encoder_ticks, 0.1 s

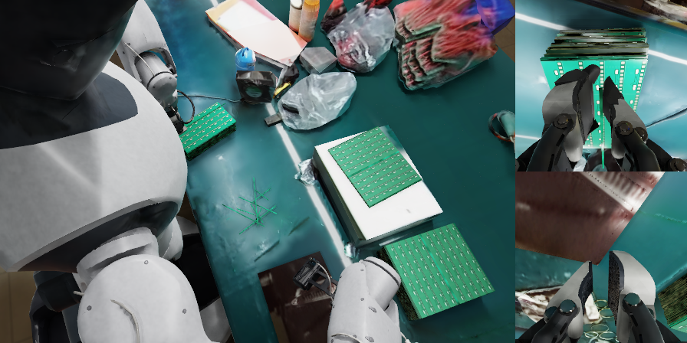R joints -4 -17 -21 -106 -70 -55 32, 321 -355 100, 0 0 -100, 94 34 0, 12. L joints -28 -33 78 -135 123 -40 -9, 164 291 109, 0 0 -100, -18 98 0, 2. Camera 105 -336 968, 22 40 -89, 88 -48 0
2008,1852,1810,841,1253,1422,2407,12,1729,1677,2931,515,3443,1595,1941,2

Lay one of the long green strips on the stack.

2008,1852,1810,841,1253,1422,2407,11,1738,1661,2938,526,3440,1614,1933,0
